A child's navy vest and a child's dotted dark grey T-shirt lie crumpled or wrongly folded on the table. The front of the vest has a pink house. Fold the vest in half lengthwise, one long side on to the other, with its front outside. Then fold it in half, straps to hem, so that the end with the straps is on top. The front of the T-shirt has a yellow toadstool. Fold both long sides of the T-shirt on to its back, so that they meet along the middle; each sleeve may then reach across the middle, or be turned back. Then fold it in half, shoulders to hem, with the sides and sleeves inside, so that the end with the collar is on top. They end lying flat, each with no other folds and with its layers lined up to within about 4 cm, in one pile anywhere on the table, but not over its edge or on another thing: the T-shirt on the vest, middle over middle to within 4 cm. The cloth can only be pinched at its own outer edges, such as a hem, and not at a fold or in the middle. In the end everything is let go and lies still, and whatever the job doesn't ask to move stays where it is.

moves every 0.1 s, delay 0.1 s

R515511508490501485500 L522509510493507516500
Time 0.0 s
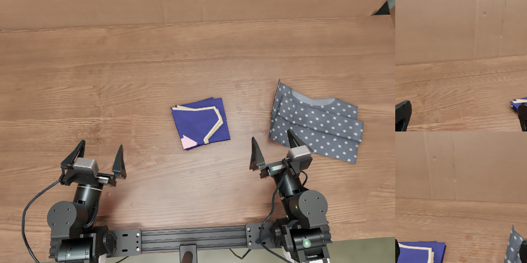C572 R549658298475498597597505525093 L443661293515503599599503485093

R530521515480503470500 L544518519485514532500
R538524515472504460493 L555521525483520545493
R534515511472501455493 L550507529491522550493
R537510513472495453463 L548499532497527550466
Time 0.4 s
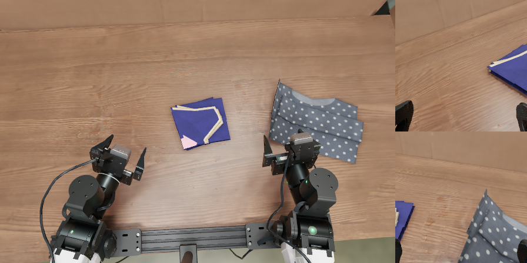C572 R560670302487533593597487518088 L459673298531534589589524460089

R546512517470493453466 L551500532498532548469
R552515519467488455468 L553501531499537546466
R553517519464484458482 L556501530500541543479
R554516520462478463492 L557501531501545539490
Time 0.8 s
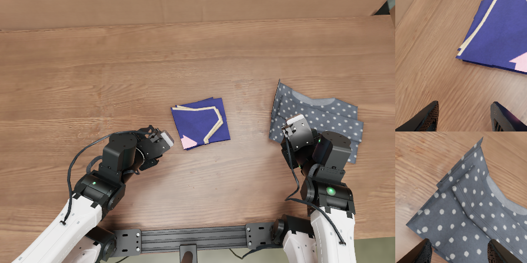C572 R573679305502571570584461537040 L475680306535565567548549427042

R555516521460474467500 L558502531501548536500
R556516521461470474500 L559503530500551533500
R555517521461468480500 L561503529499554530500
R554520520460466487500 L562504529499556526500
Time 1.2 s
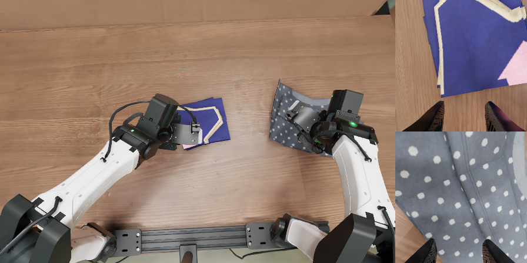C572 R588688310511595529560471574036 L491687315529587541487546412037

R552522520460465492500 L562505528498558523500
R538513517475474494500 L561507527496558520500
R523505511490483495500 L560508527496558517500
R512495505498491496500 L544503520499542508500
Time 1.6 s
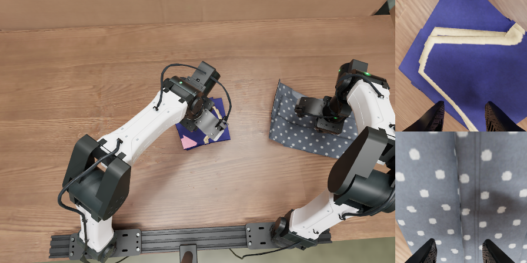C572 R601696315513599494535501594036 L508692323516598513430521431037

R508495504500495497500 L528499513503526500500
R507496503500497498500 L513493504502513497500
R506497503 L510491503502507496500
R505497503 L509494502501504497500
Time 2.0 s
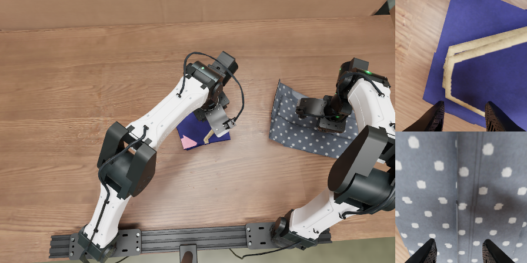C572 R602695316515599494530501596036 L515694327513599509414516452037

R503499501 L508495501500503497500
L507496501500502497500
L505499499
L502502499
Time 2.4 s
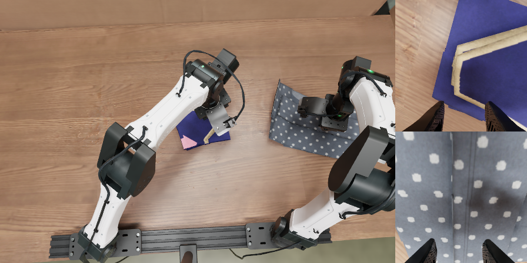C572 R603694316516599495529500596036 L516692327516598510413519455037

L501502499
L501502499
hold
hold
hold
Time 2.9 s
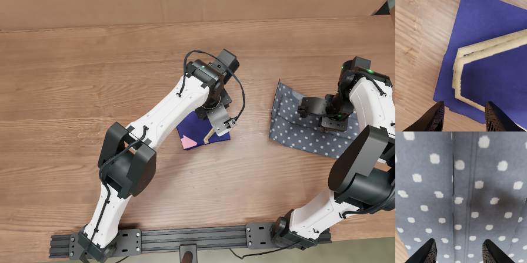C572 R603695316516599495529501596036 L517692327517598509412519456037

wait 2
R502517500500500500493 L506516504500499501493
R503534500500500500493 L511531508500499501493
R501539496 L510536507
R497537488495500502500 L505529505
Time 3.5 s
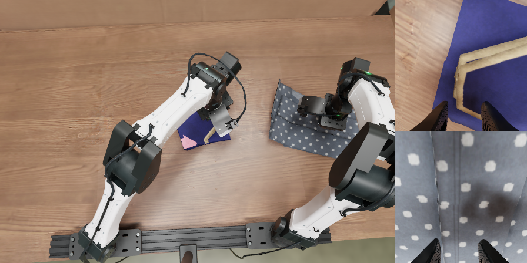C572 R605699319517599497529498596030 L519698328516598508412518456030

R496524490497500501500 L501514504
R497516492 L499513502
R496511492 L496514499
R495510490497499501500 L496514498498498502500
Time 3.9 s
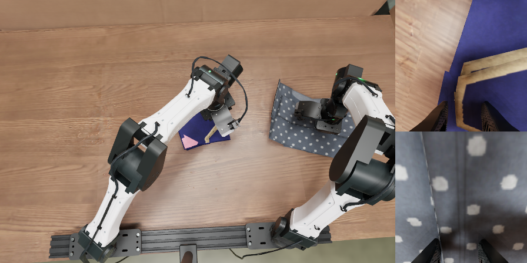C572 R605705318517598496529498596030 L521701330518598509412520457030

R495510490497499502500 L495514497498498502500
R495510490497499502500 L495514498498498502500
R495510490497500502500 L495514497498498502500
R494510490497500502500 L495514497498498502500
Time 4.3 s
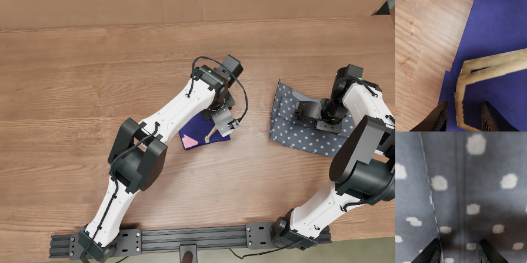C572 R605705318517598496529498596030 L521701330518598510412521457030

R494510490497500502500 L494513496498498503500
R494509491497500502500 L493513495497499503500
R494509491497500502500 L493512495497499503500
R494508491497500502500 L493512495497499503500
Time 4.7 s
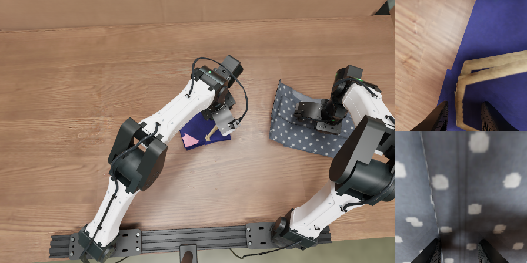C572 R605706318518598496529498596030 L521701330519598511413522456030

R494508491497500502500 L493511495497499503500
R494508491497500502500 L494511495497500503500
R494508491497500502500 L494511496498500503500
R494508491497500502500 L494510496498500503500
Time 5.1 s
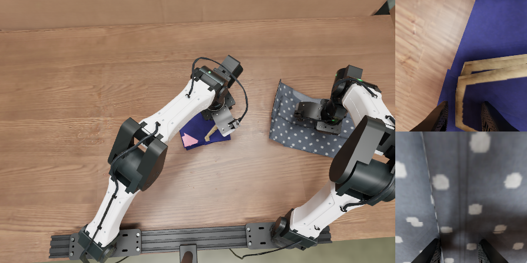C572 R605706318518598496529498596030 L521702330519598510413521456030

R494508491497500502500 L494510496498500503500
R494508491497500502500 L494510496498500503500
R494508491497500502500 L494510496498500503500
R494508491497500502500 L494510496498500503500
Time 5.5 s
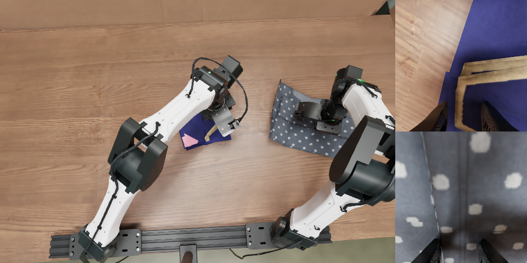C572 R605706318518598497529498596030 L521702330518598510413521456030

R494508491497500502500 L494510496498500503500
R494508491497500503500 L494510496498500503500
R494508491497500503500 L494509496498500503500
R494508491497500502500 L495509496498500503500
R494508492497500502500 L495510496498500503500
R494508491497500503500 L494509496498500503500
R494503491497500503500 L495505496498500503500
R494498491497500502500 L495500496498500503500
R495498493497500502500 L496499498
R495499494498500502500 L496499499
R496499496 L497500500
R496499497 L498500500
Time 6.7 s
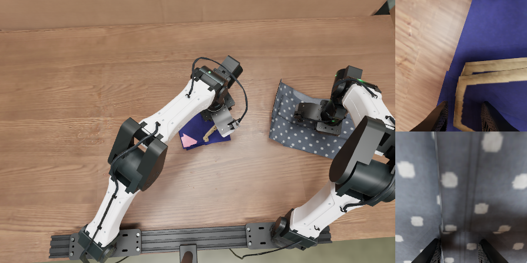C572 R605706317518598495529499596030 L521702329518598509413520455030

R496499497 L498500500
R496499497 L498500500
R496499497 L498500500
R497499498 L498500500
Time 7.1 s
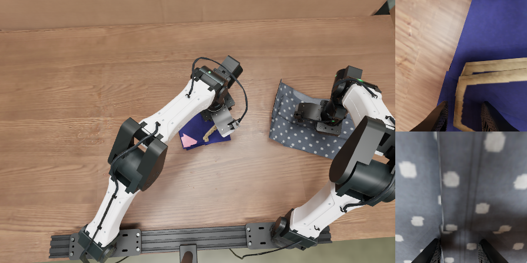C572 R605705317518598495529500596030 L521702329518598509413520455030

R497499499 L498500500
R497499500 L498500500
R498500500 L498500500
L498500500
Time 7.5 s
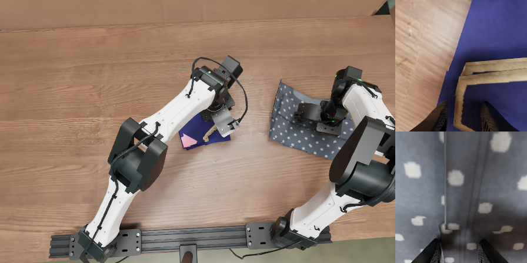C572 R605705316517598494529501596030 L521702329518598509413520455030

L498500500
L498500500
L498500500
L498500500
R500500501500500500470 L498500500500500501470
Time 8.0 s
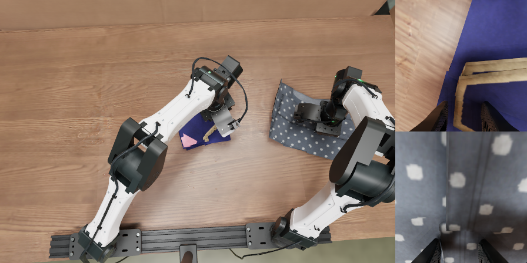C572 R604705316516598494529501596030 L521702329518598509413520455030

R500500501500500500470 L498500500500500501470
R501500501500500499489 L498500500500500501486
R502500501500500499489 L498499501500500501486
R502500501500500499489 L498499501500500501486
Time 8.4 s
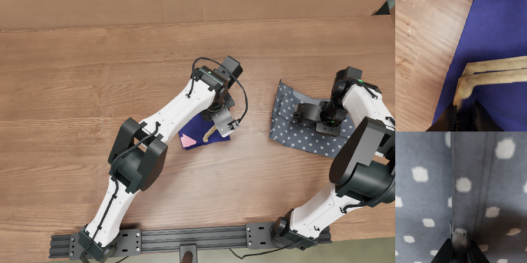C572 R604705316515599494529501596012 L520702329517598509413519455015

R502500501 L499499501
R502500501 L499499502
R502500501 L500499502
R502500501 L500499502
L500499502
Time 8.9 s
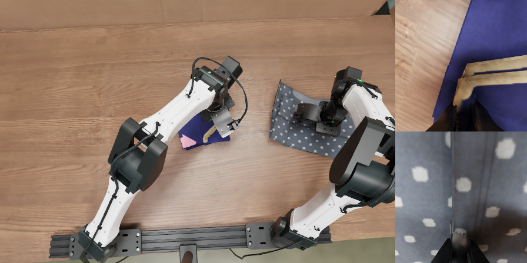C572 R604705316515599494529501596012 L520702329517598508413519455015

L500499502
L500499502
hold
hold
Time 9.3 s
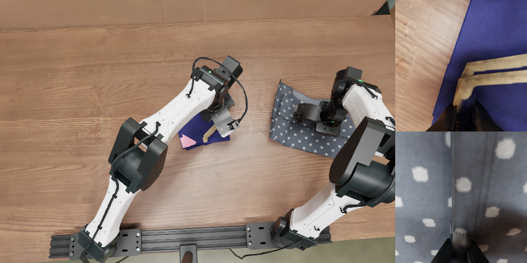C572 R604705316515599494529501596012 L520702329516598509413519455015

hold
hold
hold
hold
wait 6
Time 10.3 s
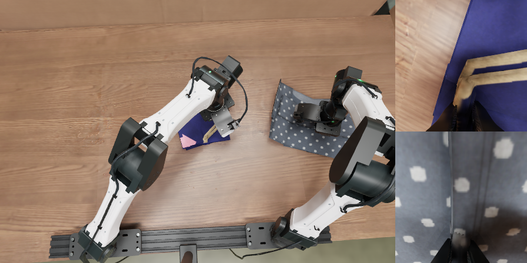C572 R604705316516599494529501596012 L520702329516598509413519455014

L495482499
L490465498500499499490
L489448498502498498490
L491433503505498494490
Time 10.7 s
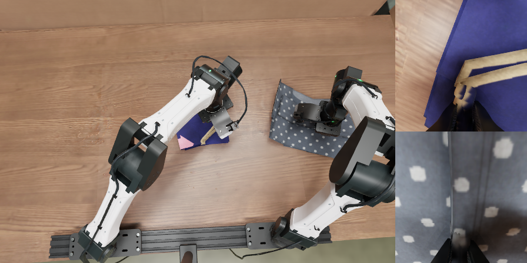C572 R604705316516599494529501596012 L518701326512599504412513454014

L495417507510496488490
L500406509514495483489
L504401507516494478489
L505403503515492476489
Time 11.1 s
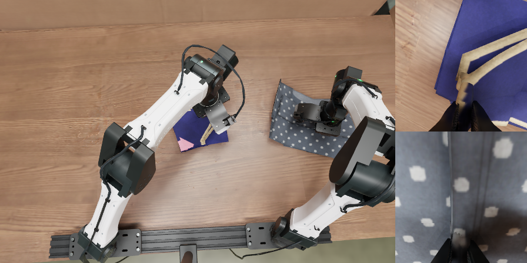C572 R604705316516599494529501596012 L515686327516598509414519453012

L505409500514491475490
L505415498512490475490
L504419498512489476490
L504419499512487476490
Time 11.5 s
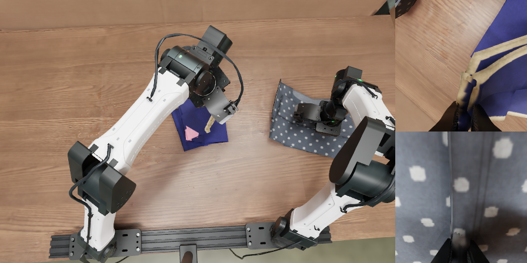C572 R604705316516599494529501596012 L517663330534590527424543451012

L499418500513484477490
L495418501513482478490
L481421501513476482490
L469423503513470484490
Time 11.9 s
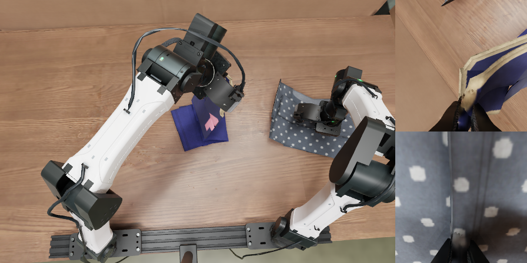C572 R604705316516599494529501596012 L518644333544578544441562448012

L455427504513463487490
L445430504513458489490
L500500500500500500490
L500500500500500500490
